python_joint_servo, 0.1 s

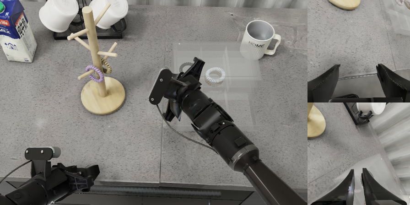R joints 30 93 -75 -26 19 -19, 431 -62 152, 79 32 -52, 61 -44 66, 13. L joints -35 51 -29 -7 23 -32, 217 141 71, 61 -44 -66, -10 -87 48, 55. Camera -7 -33 793, 50 2 -87, 4 -100 0
right.servo_j([0.517, 1.631, -1.310, -0.456, 0.331, -0.335])
right.gripper.move(0.013)
left.servo_j([-0.604, 0.890, -0.513, -0.118, 0.402, -0.553])
left.gripper.move(0.055)

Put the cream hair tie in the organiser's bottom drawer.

right.servo_j([0.532, 1.659, -1.204, -0.245, 0.023, -0.366])
right.gripper.move(0.025)
left.servo_j([-0.601, 0.946, -0.511, -0.126, 0.400, -0.554])
left.gripper.move(0.056)
